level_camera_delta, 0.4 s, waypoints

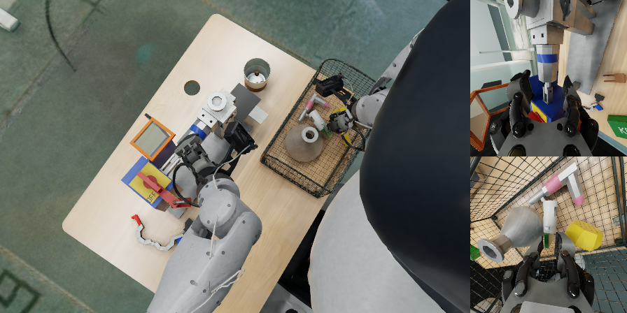R 267 1045 301, -33 94 8, 84 26 47, 21. L -90 850 188, -33 67 66, 55 71 -44, 58. Camera 1107, 0 98 20, 100 0 0

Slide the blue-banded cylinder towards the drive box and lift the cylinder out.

R500500499500500500501 L494513516500501500501
